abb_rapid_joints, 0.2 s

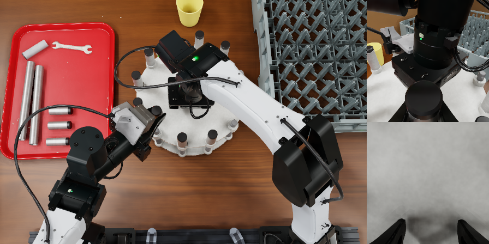R joints 39 118 101 -64 1 37, 332 20 118, 11 8 -99, 2 -100 -8, 47. L joints -17 46 20 11 26 9, 264 87 219, 69 -69 -24, -71 -70 -3, 22. Camera 27 36 915, 30 -1 -95, -1 -100 0
T_ROB_R: MoveAbsJ [39.5,117.9,100.7,-64.4,1.1,37.5], vmax, fine, tool0;
T_ROB_R: g_MoveTo 47.2;
T_ROB_L: MoveAbsJ [-17.2,46.3,20.2,10.9,25.8,8.7], vmax, fine, tool0;
T_ROB_L: g_MoveTo 21.7;

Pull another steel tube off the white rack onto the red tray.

T_ROB_R: MoveAbsJ [39.1,120.2,98.2,-63.9,1.1,37.4], vmax, fine, tool0;
T_ROB_R: g_MoveTo 48.2;
T_ROB_L: MoveAbsJ [-17.3,46.3,19.3,10.6,24.8,8.6], vmax, fine, tool0;
T_ROB_L: g_MoveTo 9.4;
